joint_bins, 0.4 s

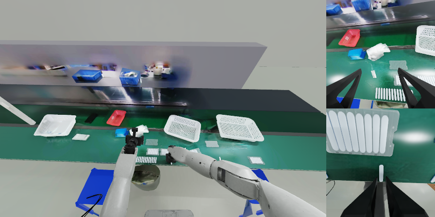R joints -37 -14 83 52 -111 -35 -47, 488 -16 24, -1 -1 -100, 2 -100 1, 20. L joints -5 8 -1 -93 1 35 -1, 604 280 250, 79 7 -61, -1 -99 -12, 89. Torso joints -37. Base. Camera 157 59 1014, 71 0 -70, 0 -100 0

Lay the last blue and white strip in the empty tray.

128 129 128 126 129 129 131 59 128 128 128 128 128 128 128 253 128 128 128 128
